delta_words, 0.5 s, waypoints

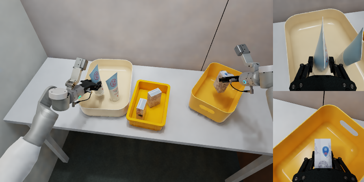R 431 619 598, -11 74 67, 99 0 16, 27. L -200 628 586, 30 50 81, 94 0 -34, 36. Camera 762, 0 76 64, 100 0 0

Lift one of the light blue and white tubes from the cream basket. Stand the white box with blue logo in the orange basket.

R left 1 down 56 tipnear 1 cw 3 close 7 L up 44 cw 7 close 7
